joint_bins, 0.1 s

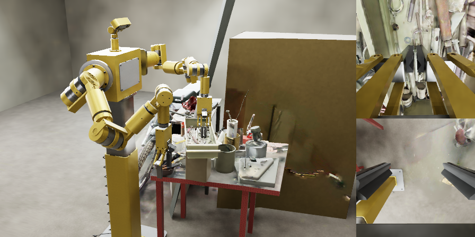R joints -48 41 87 -99 57 135 28, 431 -464 247, 0 1 -100, -1 -100 -1, 91. L joints -5 106 12 -30 -104 85 12, 471 29 239, 3 -7 -100, -95 -31 0, 5. Camera 934 -1679 985, -32 88 -34, 94 34 0

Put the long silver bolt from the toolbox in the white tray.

128 128 128 128 128 128 128 255 125 130 127 132 126 132 130 0
